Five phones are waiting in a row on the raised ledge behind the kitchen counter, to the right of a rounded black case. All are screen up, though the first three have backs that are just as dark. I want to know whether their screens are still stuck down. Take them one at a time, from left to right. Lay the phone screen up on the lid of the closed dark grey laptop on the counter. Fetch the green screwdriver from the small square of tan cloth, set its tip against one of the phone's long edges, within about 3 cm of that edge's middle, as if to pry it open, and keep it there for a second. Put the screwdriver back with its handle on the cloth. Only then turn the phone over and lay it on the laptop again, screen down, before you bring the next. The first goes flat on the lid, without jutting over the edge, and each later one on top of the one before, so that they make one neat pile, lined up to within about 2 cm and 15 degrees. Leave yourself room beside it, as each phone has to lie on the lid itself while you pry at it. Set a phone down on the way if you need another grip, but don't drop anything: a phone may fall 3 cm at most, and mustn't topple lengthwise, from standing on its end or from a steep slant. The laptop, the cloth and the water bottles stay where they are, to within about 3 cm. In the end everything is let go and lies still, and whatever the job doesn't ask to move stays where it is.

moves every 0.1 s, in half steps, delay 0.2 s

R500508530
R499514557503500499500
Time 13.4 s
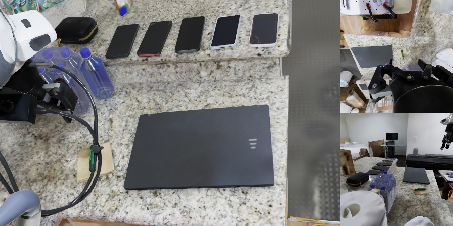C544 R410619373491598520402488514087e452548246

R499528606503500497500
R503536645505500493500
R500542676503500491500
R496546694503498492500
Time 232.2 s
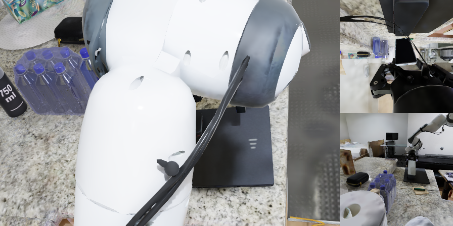C544 R452658424407534510490500401073e488558330

hold
hold
hold
hold
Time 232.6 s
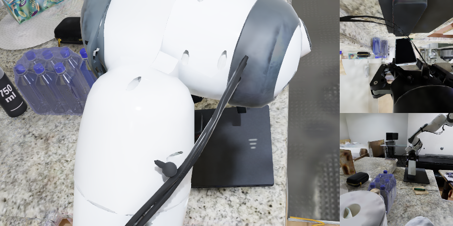C544 R453658424407535510489499401073e487558330

hold
R499514502
R501530504
R509538503499500496490
R518544502501500492490
R527550501500500487490
R533554497500498483490
R535562495500496477490
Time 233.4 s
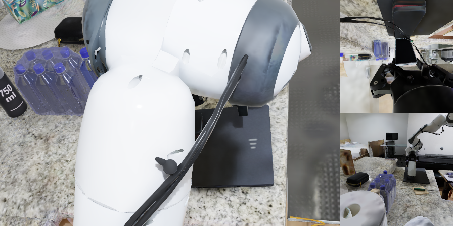C544 R454661424408537511488499401073e487558331

R535572495498494474490
R531578496497494472490
R527580495497494472490
R521582495497494473490
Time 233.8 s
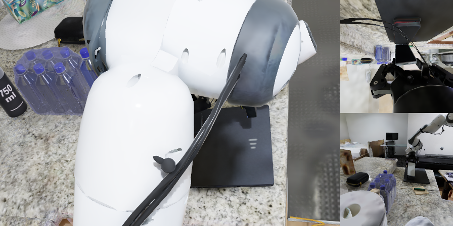C544 R459667424411544512487499401074e487558331

R517578495496494475490
R513568494496496482490
R510560495497496484490
R508556494496496486490
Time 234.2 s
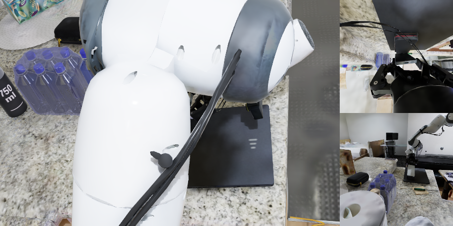C544 R461675424417554511487500401074e486559332

R508552494496494486490
R506548496496494488490
R506544496496494488490
R504544495496496488490
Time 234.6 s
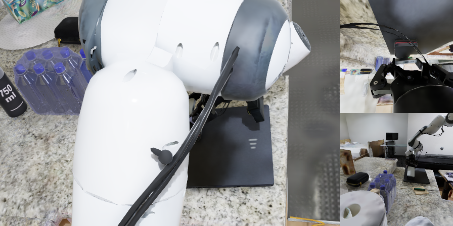C544 R462680424420560511487500401073e485559333

R504544495496496488490
R504540495497496490490
R504534495496496492490
R504530495496496494490
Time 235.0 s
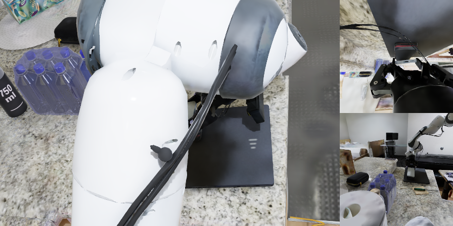C544 R462682424422562511487501401073e485559334

R504526495497496497490
R504526495497496497490
R504526495497496497490
R503522497497496497490
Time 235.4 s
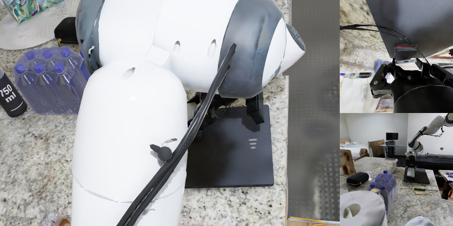C544 R462683424423563510487501401073e485560334

R502516501
R501506504
R499498508
R499494508
